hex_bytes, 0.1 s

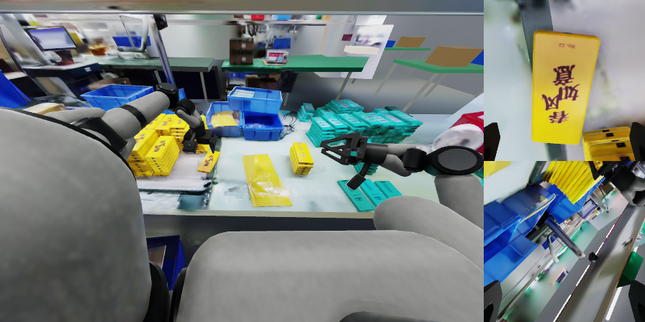R 268 280 334, -82 26 51, -52 -71 -47, 89. L -171 397 457, -1 100 0, -99 -1 13, 89. Base. Camera 519, 0 71 70, 100 0 0

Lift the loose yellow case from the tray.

7F87FA80D7D77F88070278067FE853821827834024800800800
